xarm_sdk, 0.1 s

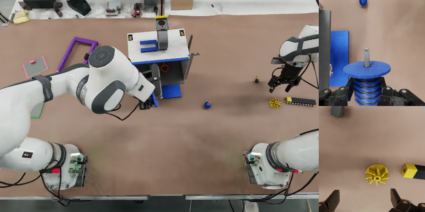R 343 -645 92, -46 -1 -89, 6 -100 -2, 86. L 226 73 261, 3 -25 -97, -99 -10 0, 45. Camera -51 23 935, 35 0 -94, 0 -100 -1
right.set_servo_cartesian([343.0, -644.7, 91.7, -178.7, 27.5, 3.9])
right.set_gripper_position(848)
left.set_servo_cartesian([225.6, 73.3, 260.6, -179.7, -14.4, -84.2])
left.set_gripper_position(441)

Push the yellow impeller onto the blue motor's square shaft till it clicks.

right.set_servo_cartesian([345.4, -663.5, 78.6, -179.6, 29.6, 4.9])
right.set_gripper_position(849)
left.set_servo_cartesian([225.7, 73.4, 260.5, -179.7, -14.4, -84.2])
left.set_gripper_position(43)
